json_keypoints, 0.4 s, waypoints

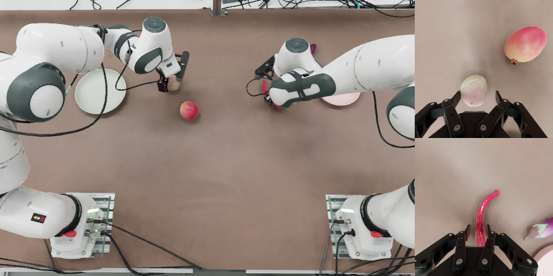R 473 -243 27, -1 -1 -100, 66 -75 0, 47. L 552 212 47, 0 1 -100, -97 23 0, 89. Camera -44 29 1042, 32 1 -95, 0 -100 -1
{"right": {"points": [474.8, -242.1, 147.3, 451.3, -218.0, 27.4, 495.6, -268.2, 27.3]}, "left": {"points": [552.1, 210.6, 167.2, 499.2, 224.5, 47.3, 605.1, 199.8, 47.1]}}

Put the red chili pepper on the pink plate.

{"right": {"points": [483.3, -238.0, 137.1, 461.1, -213.1, 17.1, 505.2, -263.1, 17.1]}, "left": {"points": [560.1, 206.1, 145.9, 506.7, 220.3, 26.3, 612.1, 192.7, 25.6]}}
